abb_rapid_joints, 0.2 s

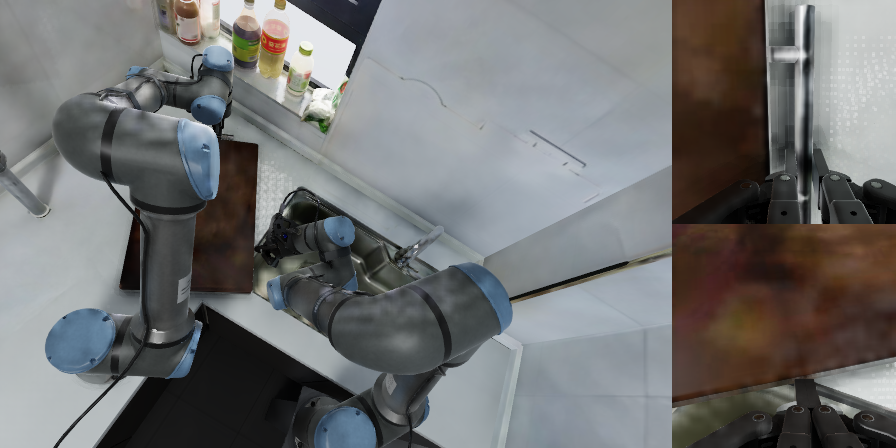R joints -48 -112 -132 -5 120 -54, 375 62 216, -11 57 -81, 98 19 0, 0. L joints -73 -126 -88 -55 91 -96, 686 344 216, 1 1 -100, 93 38 1, 12. Camera 4 0 1210, 48 -11 -87, 31 -91 28
T_ROB_R: MoveAbsJ [-47.9,-112.3,-131.9,-5.4,120.3,-53.8], vmax, fine, tool0;
T_ROB_R: g_MoveTo 0.4;
T_ROB_L: MoveAbsJ [-73.3,-126.0,-88.3,-55.4,90.6,-96.4], vmax, fine, tool0;
T_ROB_L: g_MoveTo 12.5;

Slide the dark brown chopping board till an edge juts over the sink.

T_ROB_R: MoveAbsJ [-47.9,-112.3,-131.8,-5.4,119.8,-53.8], vmax, fine, tool0;
T_ROB_R: g_MoveTo 0.2;
T_ROB_L: MoveAbsJ [-72.6,-125.9,-88.2,-55.9,90.6,-97.2], vmax, fine, tool0;
T_ROB_L: g_MoveTo 0.2;
